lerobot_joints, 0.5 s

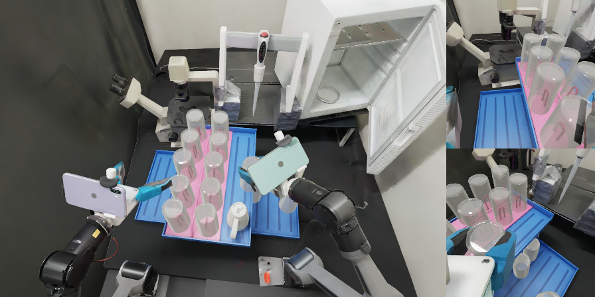R joints 35 49 -77 0 65 136, 245 -111 343, 73 40 -55, 50 -86 3, 56. L joints -8 32 -66 -4 59 135, 236 197 354, 87 -34 -36, -33 -94 8, 116. Camera -124 -20 993, 56 -1 -83, -4 -100 -1
{"right_j1.pos": 35.4, "right_j2.pos": 49.5, "right_j3.pos": -76.7, "right_j4.pos": 0.2, "right_j5.pos": 64.7, "right_j6.pos": 136.4, "right_grip.pos": 48, "left_j1.pos": -7.8, "left_j2.pos": 31.8, "left_j3.pos": -66.3, "left_j4.pos": -4.2, "left_j5.pos": 58.9, "left_j6.pos": 134.7, "left_grip.pos": 99}

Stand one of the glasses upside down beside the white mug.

{"right_j1.pos": 41.2, "right_j2.pos": 50.3, "right_j3.pos": -77.2, "right_j4.pos": 1.8, "right_j5.pos": 64.8, "right_j6.pos": 136.5, "right_grip.pos": 13, "left_j1.pos": 10.7, "left_j2.pos": 51.1, "left_j3.pos": -71.1, "left_j4.pos": -15.4, "left_j5.pos": 50.6, "left_j6.pos": 152.2, "left_grip.pos": 100}
